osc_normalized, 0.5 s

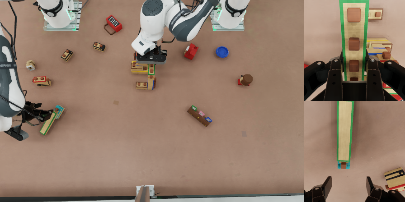R 602 -474 112, -44 22 -87, -49 -87 2, 66. L 387 37 171, 1 0 -100, -5 -100 0, 32. Camera 885 16 1050, -32 2 -95, 1 100 2

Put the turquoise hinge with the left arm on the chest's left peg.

[0.038, 0.012, -0.141, 0.035, 0.043, -0.064, -0.48, 0.000, 0.000, 0.000, 0.000, 0.000, 0.000, 1.00]
